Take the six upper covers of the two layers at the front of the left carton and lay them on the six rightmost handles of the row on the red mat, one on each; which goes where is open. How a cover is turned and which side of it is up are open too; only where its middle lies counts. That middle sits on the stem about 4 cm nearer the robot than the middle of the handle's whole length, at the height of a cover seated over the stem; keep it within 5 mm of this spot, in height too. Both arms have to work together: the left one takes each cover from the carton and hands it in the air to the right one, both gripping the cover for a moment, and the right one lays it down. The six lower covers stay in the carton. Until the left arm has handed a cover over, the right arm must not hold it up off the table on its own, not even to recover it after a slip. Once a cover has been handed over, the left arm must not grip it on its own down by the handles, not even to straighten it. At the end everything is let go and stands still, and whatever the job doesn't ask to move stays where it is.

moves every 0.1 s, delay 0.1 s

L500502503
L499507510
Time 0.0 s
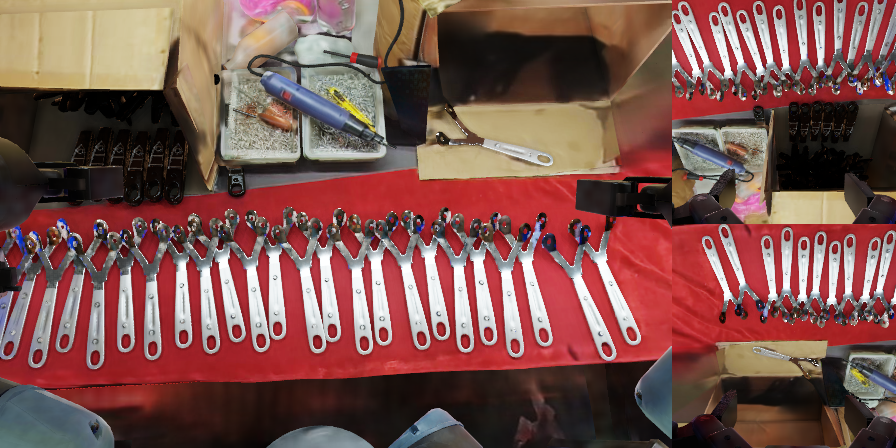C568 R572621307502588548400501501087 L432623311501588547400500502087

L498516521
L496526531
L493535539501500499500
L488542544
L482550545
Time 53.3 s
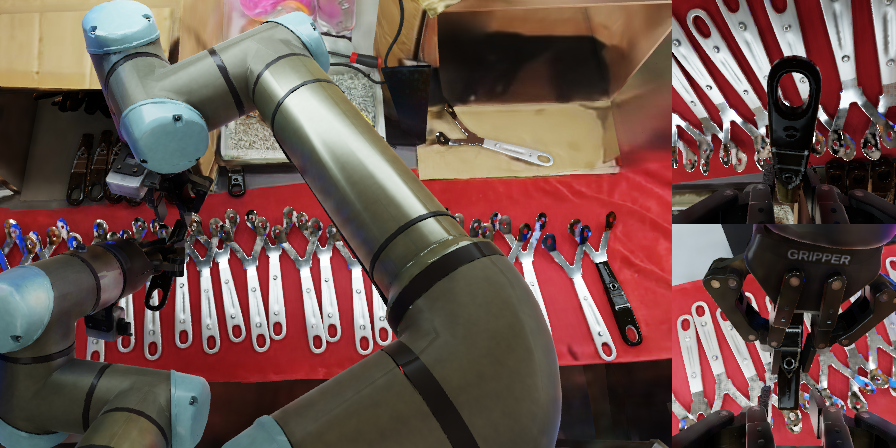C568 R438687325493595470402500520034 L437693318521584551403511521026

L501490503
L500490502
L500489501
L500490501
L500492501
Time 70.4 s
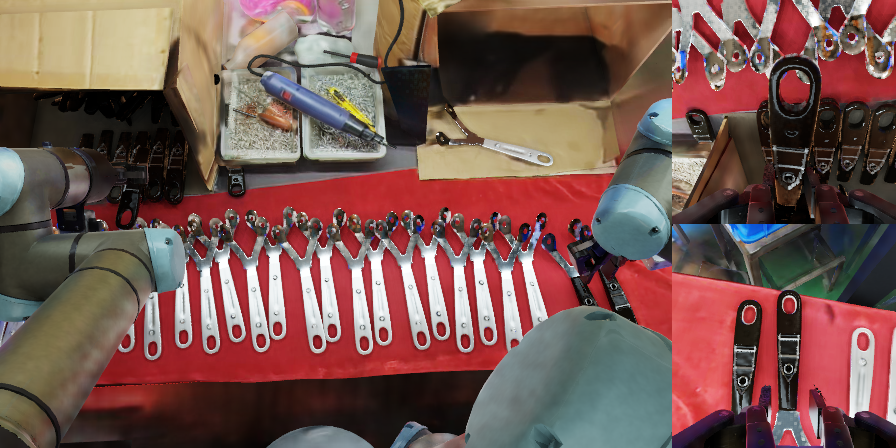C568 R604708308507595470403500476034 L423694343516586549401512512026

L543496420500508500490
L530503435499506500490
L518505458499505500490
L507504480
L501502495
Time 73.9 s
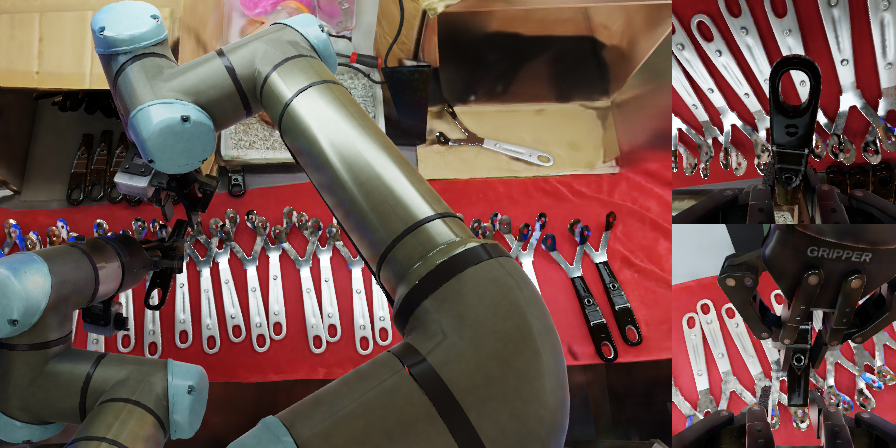C568 R439688324494595470402500521034 L437694317521586547403512521026

R497499498
R500500500
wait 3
L500496501
L501493502
L501490503
L501489503
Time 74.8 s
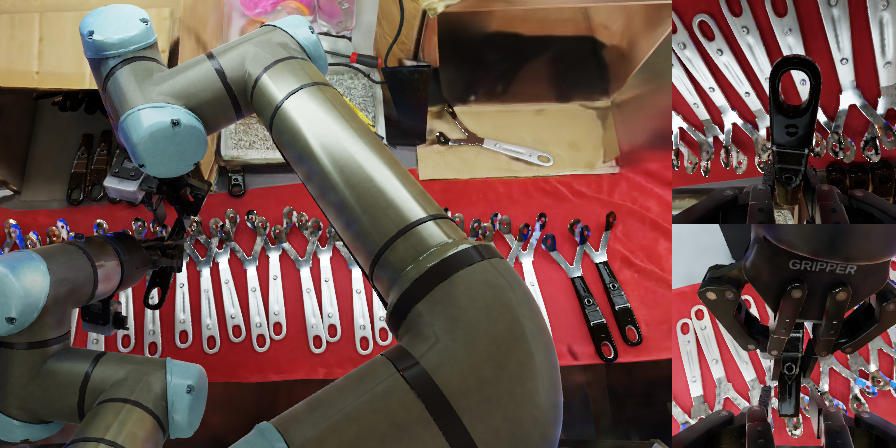C568 R438688324494595470402500521034 L437692318521586546403512521026

L500489502
L500489501
L500491501
L500492501
L500495501
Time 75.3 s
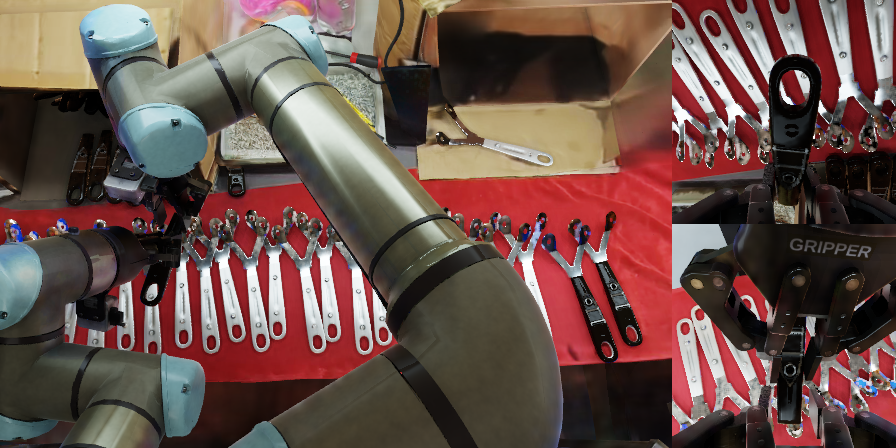C568 R438688324494595470402500521034 L437688318521586546403512521026

L500497500
hold
hold
R500500500500500500466
R500500500500500500466
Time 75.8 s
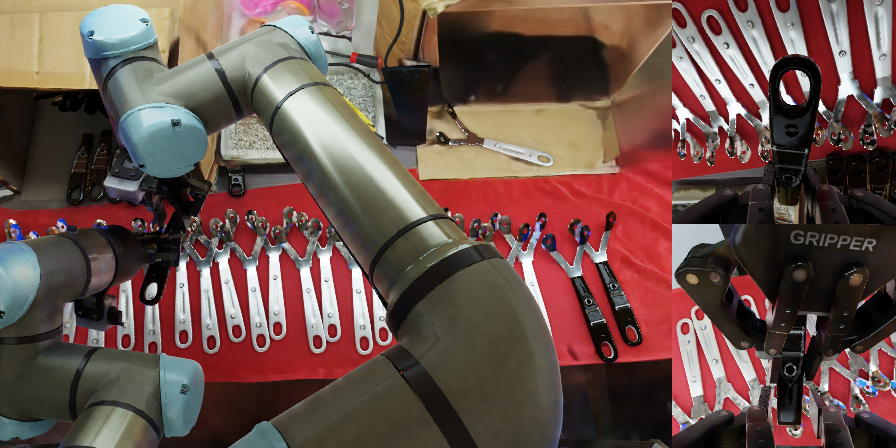C568 R438688324494595470402500521032 L437688318521586546403512521026

R500500500500500500468
R499500500500500500476
R499500500500500500476
R500500500500500500476
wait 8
L500499501501500500514
hold
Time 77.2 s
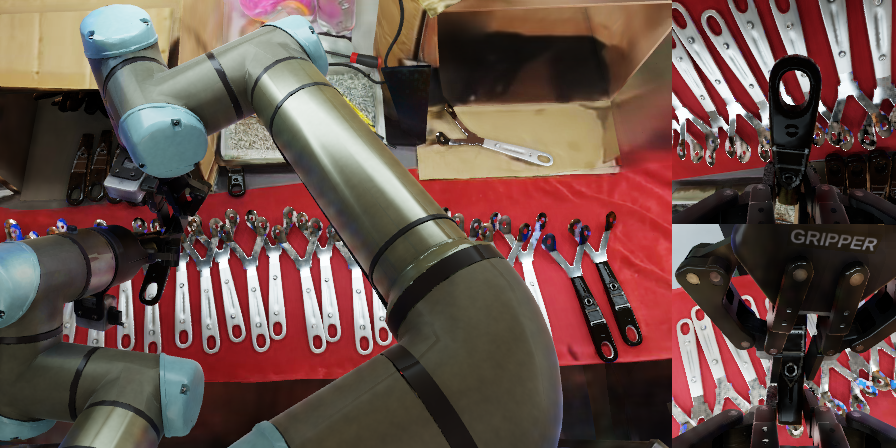C568 R438688324494595470402500521024 L437688318521586546403512521026

L500498500
L499500498499500500496
L497496495499500500490
L496492493499500500490
L496493494
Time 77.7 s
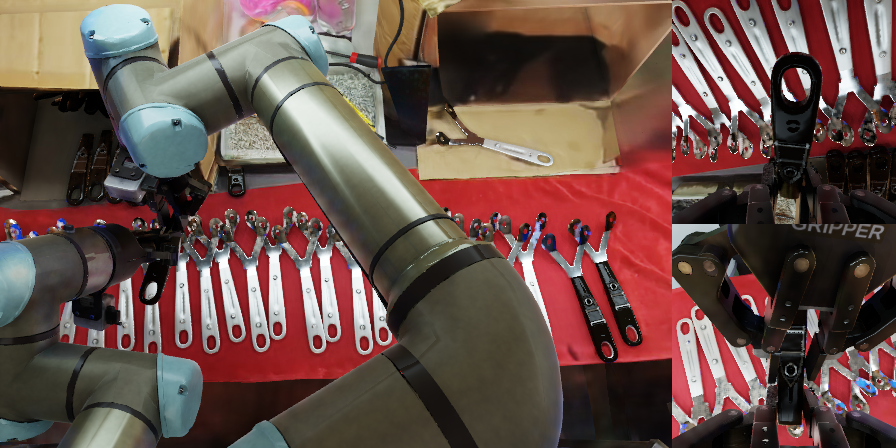C568 R438688324494595470402500521024 L437685317522585547403513522030

L497493494
L496492493
L496494494
L497499497
L499503499
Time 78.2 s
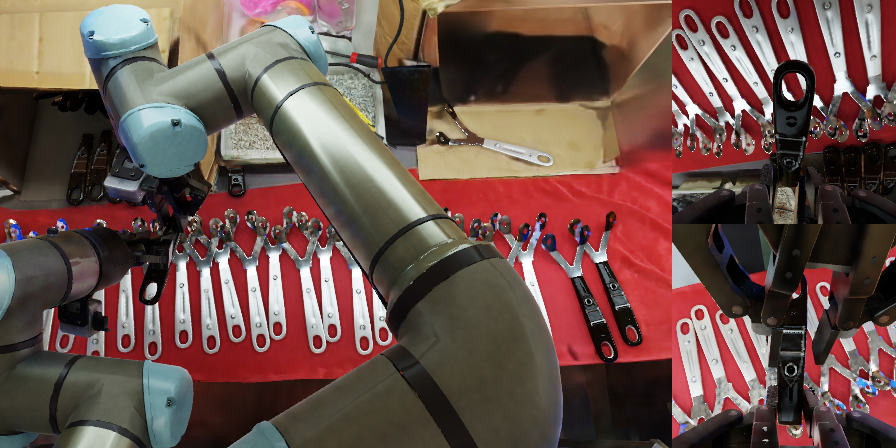C568 R438688324494595470402500521024 L436681316522585547403513522030

L499502499
L499502499
L499503499
L499503499
L499503499
L499503499
L499503499
L499502499
L499502499
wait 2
R505501503
R520503510501499500490
R543506521502498500490
R567508530503496501490
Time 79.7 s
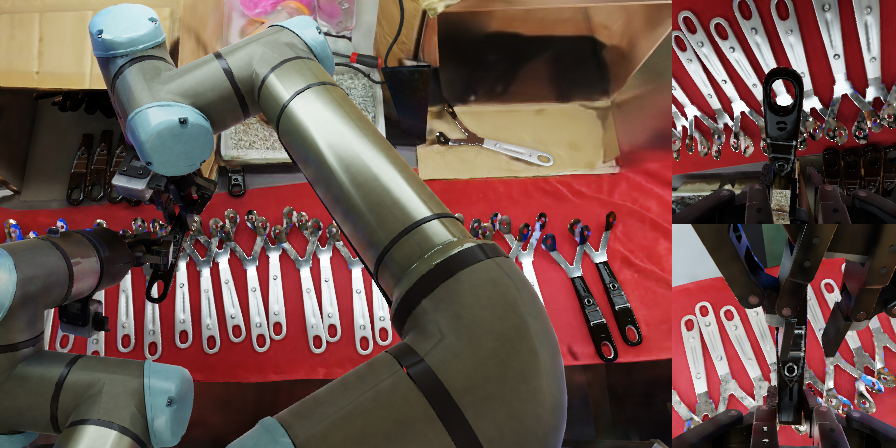C568 R444689327494595470402500520024 L436682315521586547403513521030

R588512534503495501490
R606514532503494500490
R620516526503494499490
R629517517502493499490
R634519505501492500490
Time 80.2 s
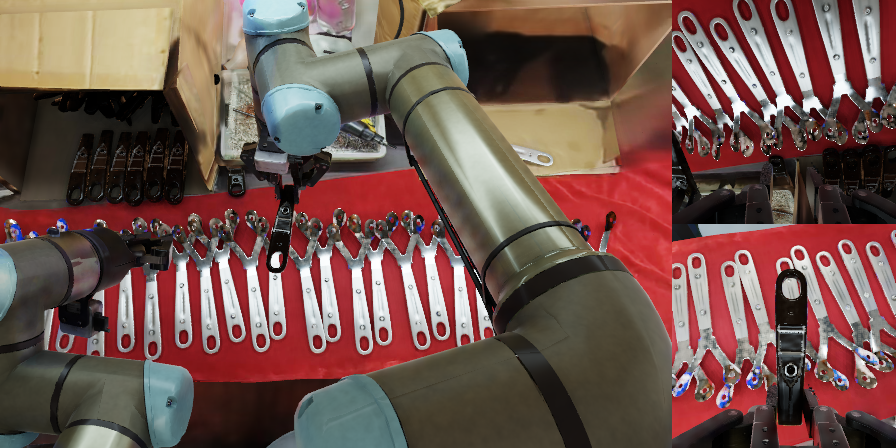C568 R492696340497596474401500511024 L435682315521586547403513521030

R633519491500492499490
R628518478500492499490
R618517467499492499490
R606517460498492500490
R591515456498493500490
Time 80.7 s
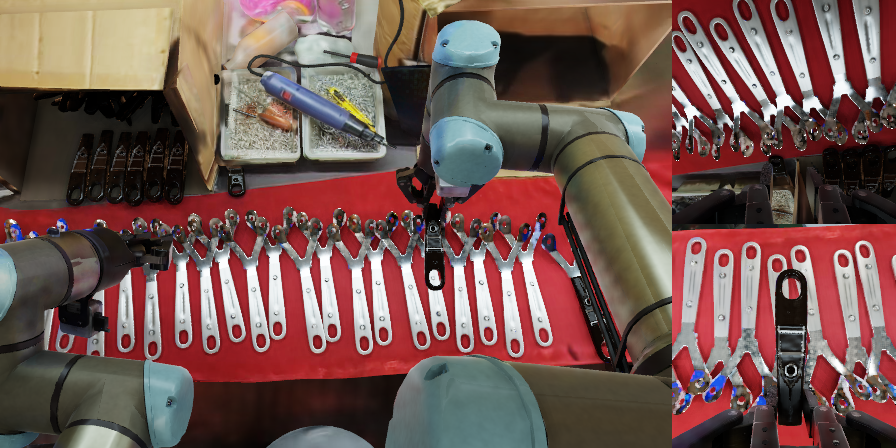C568 R544704332501596473400501499024 L435682315521586547403513521030

R575513456498494500490
R558510460498495501490
R541508468498497501490
R525505480
R511502491
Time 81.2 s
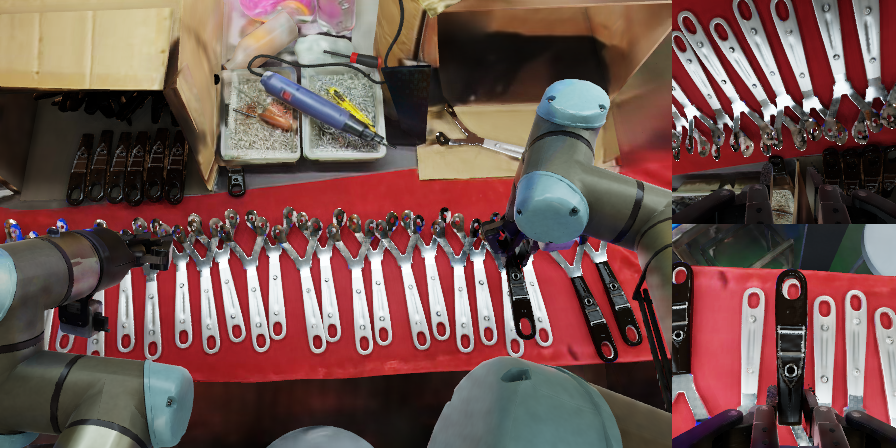C568 R573709313502595469400500492024 L435682315521586547403513521030

R503500498
hold
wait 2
L499500504
L496500515500498500500
L492500532500496500500
